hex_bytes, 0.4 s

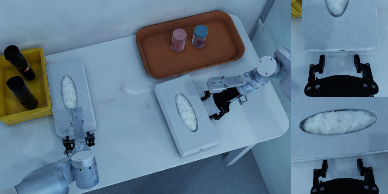R 215 1015 408, -61 78 -16, -27 0 96, 64. L -219 1015 301, -26 78 57, 96 14 25, 59. Camera 1049, 0 92 40, 100 0 0

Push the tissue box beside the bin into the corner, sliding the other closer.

9A67F69667F97FC80714B8BC80788E800800800235
